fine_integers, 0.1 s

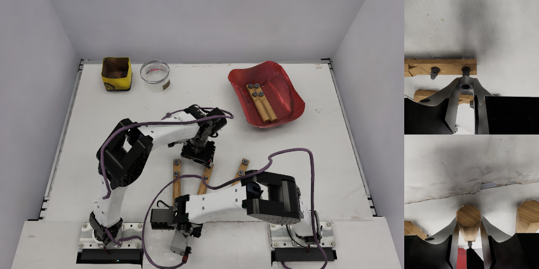R 95 30 18, 25 -8 -97, 29 96 -1, 27. L 240 -6 50, -2 1 -100, 94 -34 -2, 19. Camera -164 18 978, 49 0 -87, -1 -100 0
9537,3024,1778,4253,28480,-661,2725,24005,-618,4970,-25523,-17951,101,1895

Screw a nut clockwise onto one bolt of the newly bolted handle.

9536,3027,1780,4254,28481,-661,1,23897,-578,4472,-25617,-17976,91,0
